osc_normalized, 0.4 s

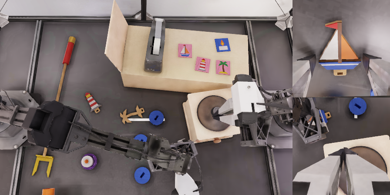R -39 -191 251, 0 57 -82, 100 1 1, 0. L -110 -76 13, 18 7 -98, -34 94 0, 59. Camera -161 4 795, 30 -1 -95, 0 -100 1

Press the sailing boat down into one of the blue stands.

[0.000, 0.000, 0.000, 0.000, 0.000, 0.000, 1.00, 0.040, 0.020, 0.003, -0.010, -0.007, 0.000, 0.34]
